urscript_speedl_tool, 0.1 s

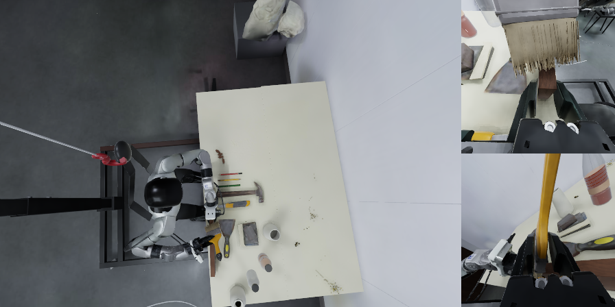R -73 1217 -191, 93 1 36, 27 64 -72, 17. L -87 1307 -124, 3 51 -86, -100 0 -4, 22. Camera 1360, 1 98 19, 100 -1 0

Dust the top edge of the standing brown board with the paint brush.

speedl(in_tool([0.020, -0.021, -0.003, 0.00, 0.00, 0.00]), a=5) # right
rq_move(255) # right
speedl(in_tool([0.000, 0.000, 0.000, 0.00, 0.00, 0.00]), a=5) # left
rq_move(254) # left
